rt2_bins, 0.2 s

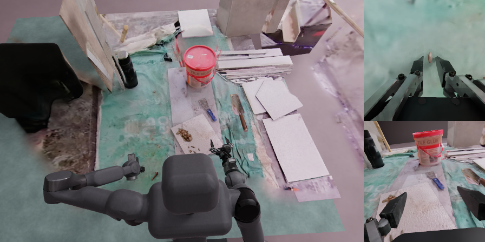R 419 -214 197, 95 14 -28, 15 -99 0, 88. L 295 299 12, 24 4 -97, 15 -99 0, 22. Camera -103 18 1442, 47 -1 -88, -5 -100 -2

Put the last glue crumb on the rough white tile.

0 128 128 128 128 128 128 0 128 127 127 128 128 126 255
